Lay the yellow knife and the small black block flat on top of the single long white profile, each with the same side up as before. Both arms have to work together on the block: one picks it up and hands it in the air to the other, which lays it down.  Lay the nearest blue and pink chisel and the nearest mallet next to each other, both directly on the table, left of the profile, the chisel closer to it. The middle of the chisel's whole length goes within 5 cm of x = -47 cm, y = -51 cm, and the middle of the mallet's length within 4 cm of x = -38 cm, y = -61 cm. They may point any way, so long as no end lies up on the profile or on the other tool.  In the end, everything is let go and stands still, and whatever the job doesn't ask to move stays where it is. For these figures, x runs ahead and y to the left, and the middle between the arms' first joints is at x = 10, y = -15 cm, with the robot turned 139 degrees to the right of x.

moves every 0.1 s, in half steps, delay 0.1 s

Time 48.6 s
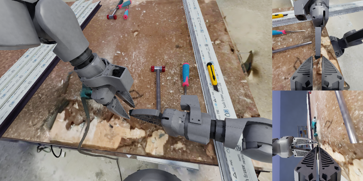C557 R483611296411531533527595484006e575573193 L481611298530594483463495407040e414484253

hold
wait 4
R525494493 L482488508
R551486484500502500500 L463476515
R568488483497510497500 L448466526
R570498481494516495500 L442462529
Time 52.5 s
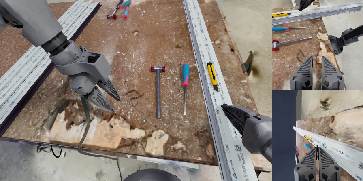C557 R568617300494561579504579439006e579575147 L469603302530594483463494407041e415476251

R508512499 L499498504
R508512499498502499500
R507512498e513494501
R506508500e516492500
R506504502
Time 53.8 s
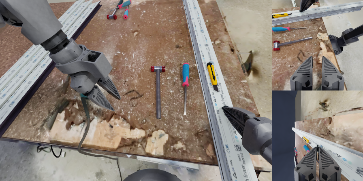C557 R570620300495562579504579438008e581574147 L469602303530594483463495407041e416475251

R499492492500500500505
R501494487
R504498480
R504500477e516486476
R504498471e515484471
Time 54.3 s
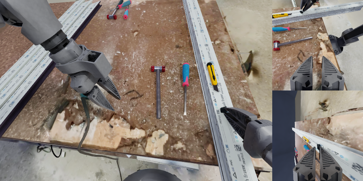C557 R569619297495562579503579438015e582573144 L469602303530594483463495407041e416475251

R505494467
R505484461
R504474456
R504458456
R501448456
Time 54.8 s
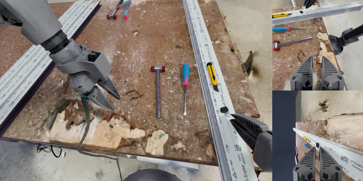C557 R570614289495561579503579439015e584569137 L469602303530594483463495407041e416475251

R499442465
R500442470e528472480
R500464482e523478489
R499490492
hold
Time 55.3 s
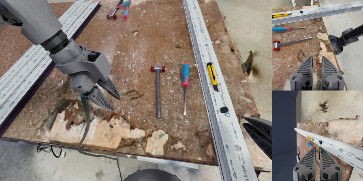C557 R570603283495561579503579439015e588564132 L469602303530594483463495407041e416475251

hold
hold
hold
hold
hold
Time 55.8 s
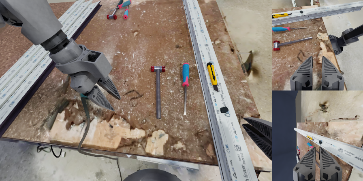C557 R570603283495562579503579438015e588564132 L469602303530594483463495407041e416475251

R503498500
hold
hold
hold
hold
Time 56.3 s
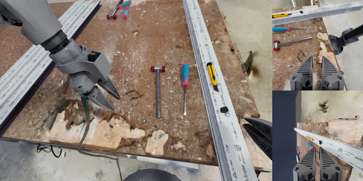C557 R570602282495562579503579438015e588564132 L469602303530594483463495407041e416475251

hold
hold
hold
hold
hold
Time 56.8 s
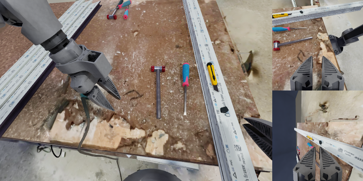C557 R571602282495562579503579438015e588564132 L469602303530594483463495407041e416475251

done
